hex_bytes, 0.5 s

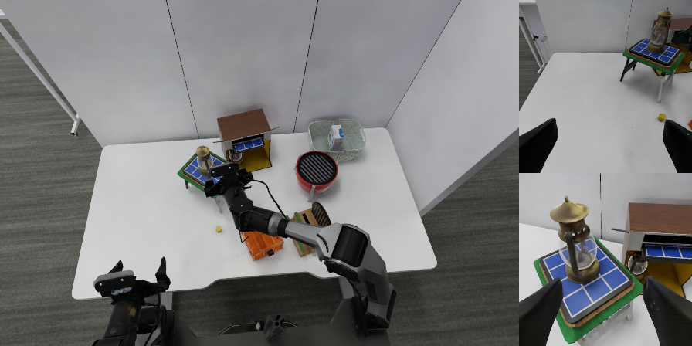R -109 807 478, -34 44 83, 92 0 38, 74. L -291 780 195, -7 46 88, 100 -1 8, 100. Camera 1035, 0 86 51, 100 0 0

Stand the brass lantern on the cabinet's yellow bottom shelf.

81F6F08928058B8807406800800800800800800000
